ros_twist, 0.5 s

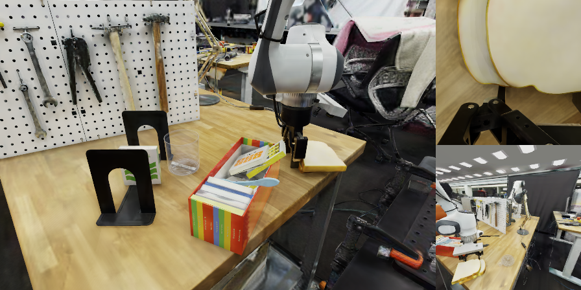R 448 -36 8, -3 -1 -100, -75 66 1, 76. Camera 132 528 392, 65 -59 -48, -68 -74 -1

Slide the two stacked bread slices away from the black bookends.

twist: {linear: {x: -0.061, y: -0.059, z: -0.006}, angular: {x: 0.00, y: 0.01, z: 0.40}}
gripper: {position: 0.076}
